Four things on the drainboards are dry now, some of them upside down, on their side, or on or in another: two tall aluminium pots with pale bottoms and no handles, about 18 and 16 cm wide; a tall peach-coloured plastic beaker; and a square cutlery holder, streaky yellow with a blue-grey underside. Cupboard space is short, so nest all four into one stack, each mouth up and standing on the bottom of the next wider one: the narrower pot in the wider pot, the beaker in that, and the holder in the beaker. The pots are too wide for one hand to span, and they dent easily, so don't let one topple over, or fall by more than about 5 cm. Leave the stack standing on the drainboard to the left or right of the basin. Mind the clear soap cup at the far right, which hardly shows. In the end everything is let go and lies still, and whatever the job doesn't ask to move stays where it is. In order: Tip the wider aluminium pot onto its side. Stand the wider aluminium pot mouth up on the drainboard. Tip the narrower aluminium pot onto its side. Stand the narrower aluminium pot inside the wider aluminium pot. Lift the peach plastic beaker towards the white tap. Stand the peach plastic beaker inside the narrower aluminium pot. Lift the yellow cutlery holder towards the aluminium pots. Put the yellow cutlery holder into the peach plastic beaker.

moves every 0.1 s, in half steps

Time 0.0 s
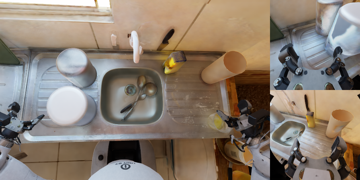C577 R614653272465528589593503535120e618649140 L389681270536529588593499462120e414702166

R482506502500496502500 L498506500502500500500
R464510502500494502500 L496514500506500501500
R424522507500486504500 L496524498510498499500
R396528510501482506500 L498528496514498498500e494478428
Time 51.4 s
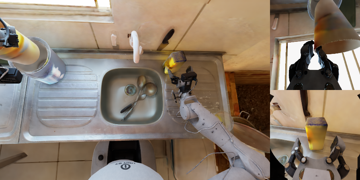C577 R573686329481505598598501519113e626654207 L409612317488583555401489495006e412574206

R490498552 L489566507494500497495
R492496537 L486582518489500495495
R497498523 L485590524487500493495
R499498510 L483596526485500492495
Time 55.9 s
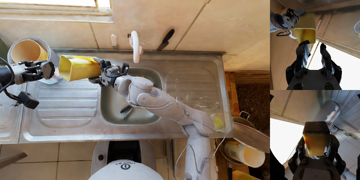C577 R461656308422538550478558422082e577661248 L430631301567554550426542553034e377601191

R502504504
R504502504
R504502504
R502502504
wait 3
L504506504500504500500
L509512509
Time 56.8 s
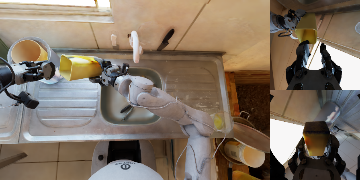C577 R461656308422538551477558422082e577661248 L431631301568554549427542554034e377600192

L518524518502504502500
L527532521502506502500
L528538517
L528536517500504500500
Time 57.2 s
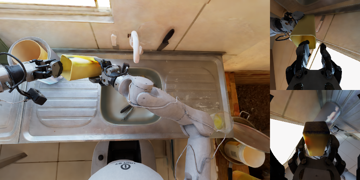C577 R461656308422538551477558422082e577661248 L436637305569554548429540557034e379599196

L522524512
L513518507
L506508503500500500467
L504504502500500500467
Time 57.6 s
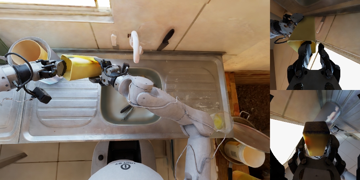C577 R461656308423538551477558422081e577661248 L438639306570553548429540558013e380599198

L502502500500500500480
R502500500500500500460 L502502500498500502495
R502500500500500500460 L502502500498500502495
R500498500500500500460
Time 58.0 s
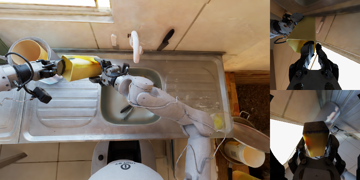C577 R461656308423538551477558422081e577661248 L438639306569554548429540558005e380599199

hold
hold
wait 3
R500498500500500500514
hold
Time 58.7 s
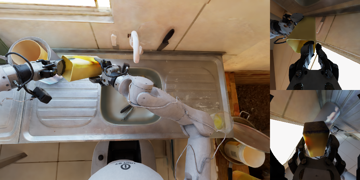C577 R462656308423538551477558422086e578661248 L438640306569555547429540558005e380598199

R504498498500500500530
R505500493500500500521 L500496502
R524494483498500500512 L500496502
R539488475
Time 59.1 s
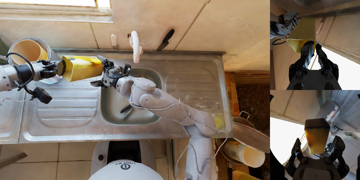C577 R464654306422538551477558422112e580660247 L438640306569555547429540558005e380598198

R553480470 L484488500498492500496
R560476463 L468476500496486502496
R549482470 L437452499495470505496
R534488478 L411436500491456507496
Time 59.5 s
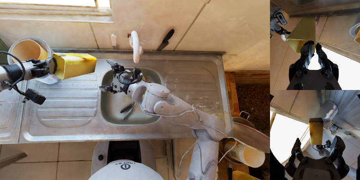C577 R474649300422537551477558422112e588660244 L431637306561559553421540547005e379598195

R517498488 L395420496489444511496
R508502497 L383414498490436515496
R502506500 L379412496492438521496
R500506500 L375420497491440525496
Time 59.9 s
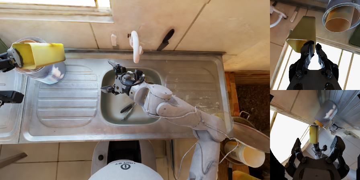C577 R475648299422537551477558422112e590660243 L405620306523571567405531499005e384589186

R502506500 L381438500489448529496
R502506500 L389454501489456529496
L420480501490468521496
L444494503492478515496
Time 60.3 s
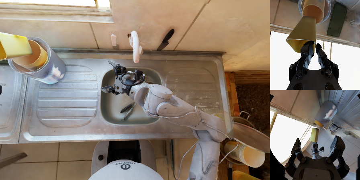C577 R476649299422538551477558422112e590660243 L386613306491577564405513471005e394580188

L472500503495490509496
L490500503
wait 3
L496506500500500498496
L496514502
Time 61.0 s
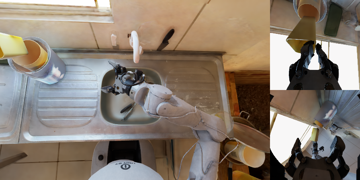C577 R476649299422538551477558422112e590660243 L384613306488577562406510468005e395579190

L498530504497500494496
L500544502497502494496
L499556508493502495496
L498560514489500495496
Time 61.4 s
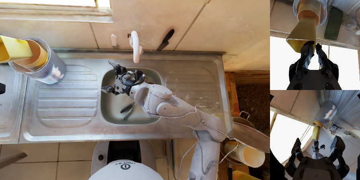C577 R476649299422538551477558422112e590660243 L383622308490580560406512468005e394581193

L496562531481500494496
L495562541473500495496
L494568549468500498496
L492574551464500498496
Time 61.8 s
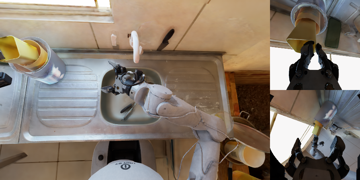C577 R476649299422538551477558422112e590660243 L382635315493590543406509467005e399585211

L493580547464498500496
L495584543466496504496
L500588532472498505496
L501592524481498506496
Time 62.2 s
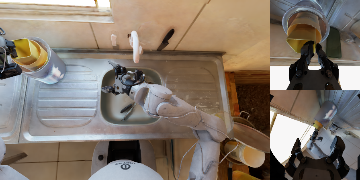C577 R476649299422538551477558422112e590660243 L382651323490597522407499464005e408598233

L501586512489500505496
L503580506495500505496
L502562500
L499550494
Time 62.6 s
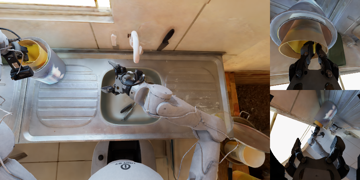C577 R476649299422538551477558422112e590660243 L382665324488597519407495465005e409602236

L498530496e504500504
L498520496e508500503
L496506496
hold
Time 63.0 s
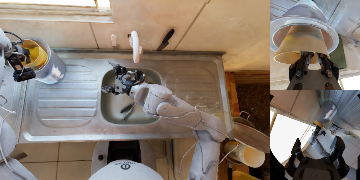C577 R476649299422538551477558422112e590660243 L382669324487598518407495464005e409602236

hold
hold
L502498500500500500514
L502498500500500500505
L502494500500500500508
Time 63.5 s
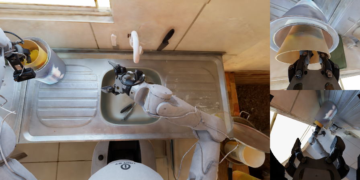C577 R476649299422538551477558422112e590660243 L382669324488598518407495464013e410602236

L500492500
L502470502
L504450504
L498428502502500502535
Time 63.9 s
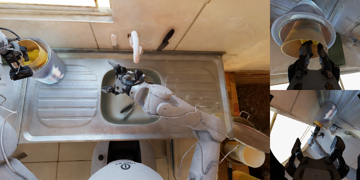C577 R476649299422538551477558422112e590660243 L383663324488598517407494464015e411602237

L490414501506500503535
L455420495519500506540
L428436486529500509540
L404462471534500512540
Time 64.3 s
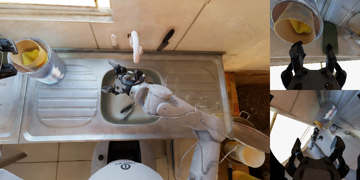C577 R476649299422538551477558422112e590660243 L372647323482593533407494464079e406593227

L400478470538500514528e443442394
L424492471529498511513e458464418
L447498474521498508500
L478500488510500503500
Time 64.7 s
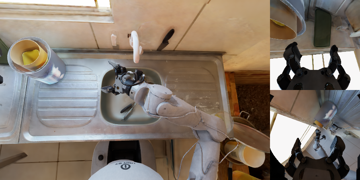C577 R476649299422538551477558422112e590660243 L358645319475583550407494463100e398586213

L493502493
hold
hold
hold
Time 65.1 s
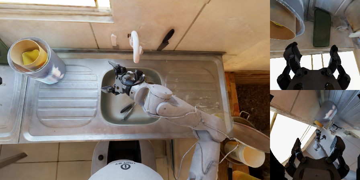C577 R476649299422538551477558422112e590660243 L357645318475582551407495462100e397586211

hold
hold
hold
hold
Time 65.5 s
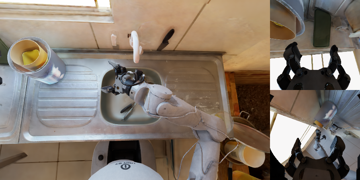C577 R476649299422538551477558422112e590660243 L357645318475582551407495462100e397586211

hold
hold
hold
hold
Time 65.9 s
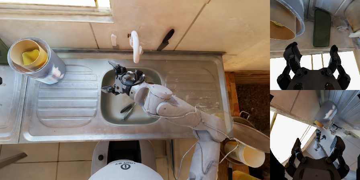C577 R476649299422538551477558422112e590660243 L357645318475582551407495462100e397586211

done
